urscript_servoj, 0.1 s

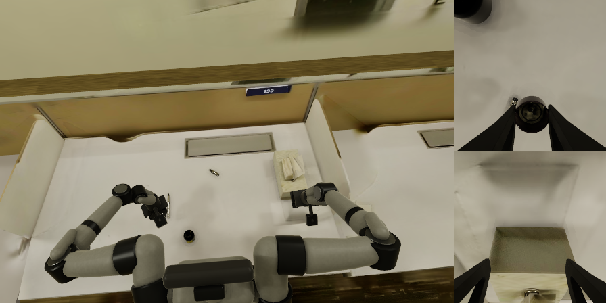R joints -58 86 -77 -106 -88 -36 -11, 347 -373 112, 30 1 -95, -4 100 0, 69. L joints -26 73 -37 -113 -22 -42 -78, 322 241 83, -23 -11 -97, -44 90 1, 30. Camera -88 -44 1180, 56 -2 -83, -6 -100 -2
servoj([-1.0116, 1.4943, -1.3410, -1.8493, -1.5292, -0.6296, -0.1843]) # right
rq_move(59) # right
servoj([-0.4483, 1.2737, -0.6511, -1.9771, -0.3872, -0.7252, -1.3676]) # left
rq_move(171) # left

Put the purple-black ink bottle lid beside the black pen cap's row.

rq_move(58) # right
servoj([-0.4737, 1.1567, -0.6384, -1.8637, -0.3847, -0.5937, -1.3585]) # left
rq_move(191) # left
